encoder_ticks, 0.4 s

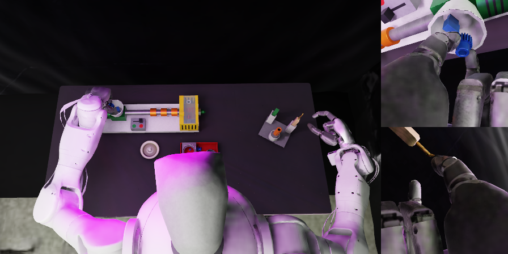R joints -8 -48 110 79 -84 16 23, 433 -470 178, 52 72 -45, -82 58 -2, 29, tips -50 -74 200, -47 -111 199, -28 -77 98, -6 -78 91, 12 -85 82. L joints 45 -50 55 84 -122 40 -15, 548 329 128, 4 -3 -100, 95 32 2, 16, tips -44 84 193, -44 109 194, -26 79 99, -6 81 93, 13 86 83. Camera 22 17 1262, 35 -1 -94, -3 -100 0
1962,1498,3296,2942,1088,2231,2311,29,-50,-74,200,-47,-111,199,-28,-77,98,-6,-78,91,12,-85,82,2564,1481,2679,3003,661,2499,1883,16,-44,84,193,-44,109,194,-26,79,99,-6,81,93,13,86,83

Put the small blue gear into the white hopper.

1962,1498,3296,2942,1088,2231,2311,30,-50,-75,200,-47,-111,199,-28,-77,98,-6,-78,91,12,-85,82,2560,1486,2669,2991,650,2484,1886,0,-44,84,193,-44,109,194,-26,79,99,-6,81,93,13,87,83
